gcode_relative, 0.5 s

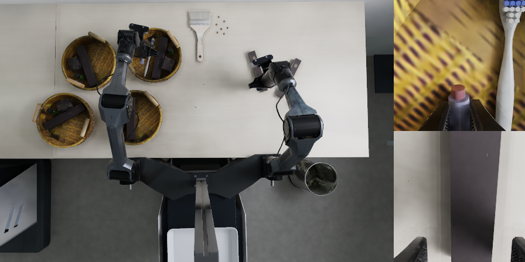R 351 -283 39, 0 0 -100, 28 -96 0, 52. L 507 242 21, 9 -2 -100, -24 -97 0, 13. Camera 110 2 1146, 4 1 -100, -3 -100 -1

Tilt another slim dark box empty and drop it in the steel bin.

T1 G91 G1 X-0.5 Y0.4 Z-20.6 A0.0 B-0.2 C-0.1 S38.9
T2 G91 G1 X-0.6 Y-0.1 Z10.3 A0.0 B-0.5 C0.0 S23.6
